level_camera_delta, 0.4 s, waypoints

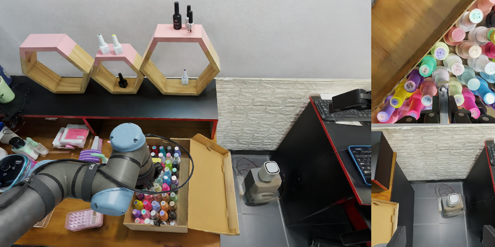R 367 348 290, 1 88 47, 100 1 -4, 88. L -140 695 240, 0 100 0, 75 0 66, 13. Camera 797, -1 81 59, 100 1 0

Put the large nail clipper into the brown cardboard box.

R500500500 L500516500500500500513
